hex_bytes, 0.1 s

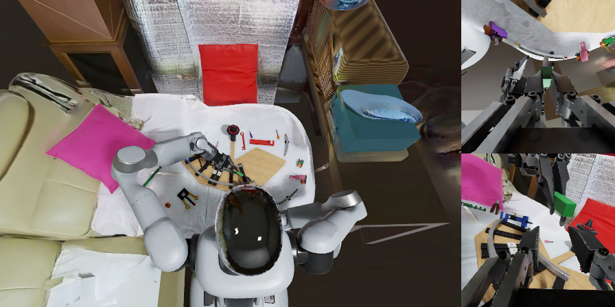R 52 1205 496, -64 -4 77, 74 -32 59, 35. L 30 1173 513, 67 71 -22, 50 -22 84, 12. Camera 1396, 0 88 47, 100 1 0

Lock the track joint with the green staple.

800800800800800800A1485E8037F28268938A4FFF
